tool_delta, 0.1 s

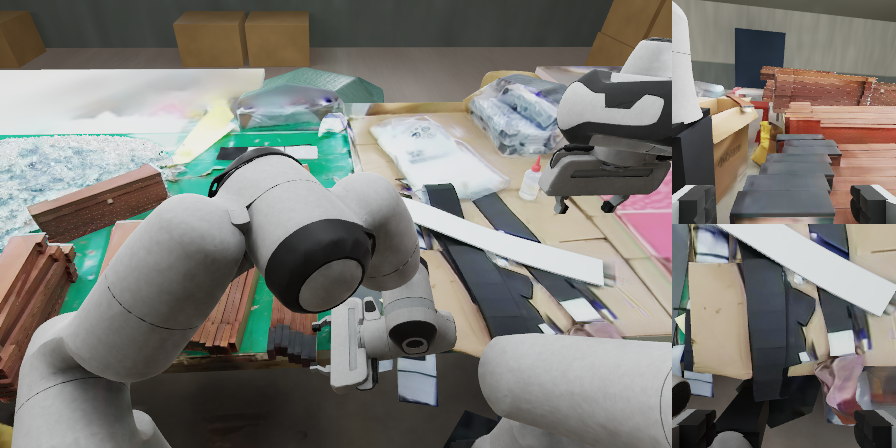R 464 434 565, -1 100 -3, 100 2 7, 78. L -31 739 464, -97 26 2, 0 -7 100, 78. Camera 800, 1 65 76, 100 -1 0

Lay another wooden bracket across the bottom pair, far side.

L500500500500500500463
